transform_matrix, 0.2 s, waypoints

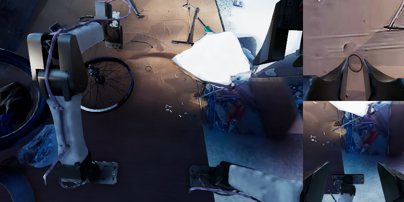R 274 -276 312, 49 0 -87, -2 -100 -2, 87. L 597 206 18, 65 -3 -76, -4 -100 1, 26. Camera 59 0 559, 39 3 -92, 4 -100 -1
right matrix: 0.874 -0.022 0.486 0.274 -0.028 -1.000 0.004 -0.276 0.486 -0.017 -0.874 0.312; gripper: 0.087
left matrix: 0.758 -0.039 0.651 0.597 -0.026 -0.999 -0.030 0.206 0.651 0.005 -0.759 0.018; gripper: 0.026

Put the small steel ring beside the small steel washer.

right matrix: 0.873 -0.022 0.486 0.274 -0.028 -1.000 0.005 -0.276 0.486 -0.017 -0.874 0.312
left matrix: 0.767 -0.040 0.640 0.597 -0.027 -0.999 -0.030 0.206 0.641 0.006 -0.768 0.033; gripper: 0.000
